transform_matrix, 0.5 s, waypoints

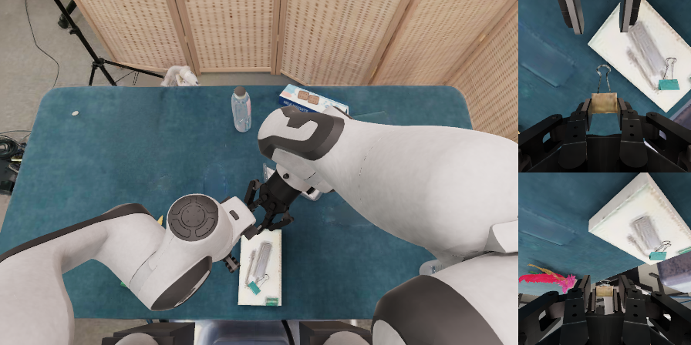R 318 -32 126, -48 56 -67, -76 -65 1, 34. L 254 43 119, 0 0 -100, -77 -64 0, 28. Camera 151 -47 873, 37 0 -93, -1 -100 0
right matrix: 0.427 -0.763 -0.485 0.318 -0.516 -0.646 0.563 -0.032 -0.742 0.010 -0.670 0.126; gripper: 0.034
left matrix: 0.641 -0.768 -0.002 0.254 -0.768 -0.641 -0.001 0.043 0.000 0.002 -1.000 0.119; gripper: 0.028

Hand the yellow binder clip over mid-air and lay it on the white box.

right matrix: 0.424 -0.769 -0.478 0.290 -0.519 -0.639 0.568 0.002 -0.742 0.007 -0.670 0.111
left matrix: 0.643 -0.766 -0.002 0.255 -0.766 -0.643 0.000 0.044 -0.001 0.002 -1.000 0.119; gripper: 0.000
